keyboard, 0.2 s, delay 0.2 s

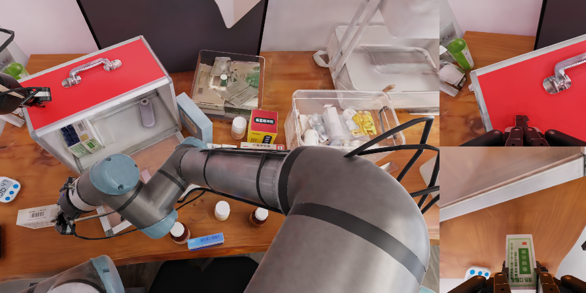R -390 672 144, -70 71 -9, 13 0 -99, 30. L -395 492 352, -8 87 48, 99 1 16, 0. Camera 753, 2 89 45, 100 -2 0

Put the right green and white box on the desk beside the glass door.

R> a1 f5 w8 x30 L> x1
